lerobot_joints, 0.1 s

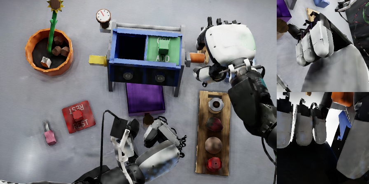R joints -33 -75 77 52 29 -94, 552 -81 80, 10 76 -64, -98 -2 -18, 38, tips 44 105 69, 46 42 75, 27 74 5, 40 74 -9, 51 73 -27. L joints 52 -82 52 159 38 -4, 397 21 44, 49 10 -86, 21 -98 1, 35, tips 35 -103 70, 35 -42 72, 12 -75 5, 24 -76 -10, 38 -78 -26. Camera 229 24 890, 27 3 -96, 11 -99 0
{"right_j1.pos": -33.0, "right_j2.pos": -74.8, "right_j3.pos": 76.6, "right_j4.pos": 51.9, "right_j5.pos": 29.5, "right_j6.pos": -94.1, "right_grip.pos": 39, "right_thumb_x.pos": 43.5, "right_thumb_y.pos": 105.2, "right_thumb_z.pos": 68.9, "right_index_x.pos": 45.6, "right_index_y.pos": 42.2, "right_index_z.pos": 74.8, "right_middle_x.pos": 26.9, "right_middle_y.pos": 74.4, "right_middle_z.pos": 4.5, "right_ring_x.pos": 40.2, "right_ring_y.pos": 74.2, "right_ring_z.pos": -9.0, "right_little_x.pos": 51.3, "right_little_y.pos": 72.9, "right_little_z.pos": -27.0, "left_j1.pos": 51.8, "left_j2.pos": -81.5, "left_j3.pos": 52.5, "left_j4.pos": 159.0, "left_j5.pos": 38.1, "left_j6.pos": -3.7, "left_grip.pos": 37, "left_thumb_x.pos": 34.8, "left_thumb_y.pos": -103.4, "left_thumb_z.pos": 70.3, "left_index_x.pos": 35.1, "left_index_y.pos": -42.5, "left_index_z.pos": 71.8, "left_middle_x.pos": 12.3, "left_middle_y.pos": -74.6, "left_middle_z.pos": 4.9, "left_ring_x.pos": 24.2, "left_ring_y.pos": -76.4, "left_ring_z.pos": -9.7, "left_little_x.pos": 38.0, "left_little_y.pos": -77.5, "left_little_z.pos": -25.9}

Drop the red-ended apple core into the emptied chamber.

{"right_j1.pos": -31.0, "right_j2.pos": -69.8, "right_j3.pos": 74.6, "right_j4.pos": 51.9, "right_j5.pos": 24.9, "right_j6.pos": -93.2, "right_grip.pos": 45, "right_thumb_x.pos": 43.6, "right_thumb_y.pos": 104.4, "right_thumb_z.pos": 68.8, "right_index_x.pos": 45.6, "right_index_y.pos": 42.8, "right_index_z.pos": 74.6, "right_middle_x.pos": 26.8, "right_middle_y.pos": 74.4, "right_middle_z.pos": 4.5, "right_ring_x.pos": 40.2, "right_ring_y.pos": 74.2, "right_ring_z.pos": -9.0, "right_little_x.pos": 51.3, "right_little_y.pos": 72.9, "right_little_z.pos": -27.0, "left_j1.pos": 50.0, "left_j2.pos": -78.8, "left_j3.pos": 46.9, "left_j4.pos": 154.1, "left_j5.pos": 37.7, "left_j6.pos": 2.0, "left_grip.pos": 43, "left_thumb_x.pos": 34.8, "left_thumb_y.pos": -103.4, "left_thumb_z.pos": 70.3, "left_index_x.pos": 35.1, "left_index_y.pos": -43.0, "left_index_z.pos": 71.6, "left_middle_x.pos": 12.3, "left_middle_y.pos": -74.6, "left_middle_z.pos": 4.9, "left_ring_x.pos": 24.2, "left_ring_y.pos": -76.4, "left_ring_z.pos": -9.7, "left_little_x.pos": 38.0, "left_little_y.pos": -77.5, "left_little_z.pos": -25.9}
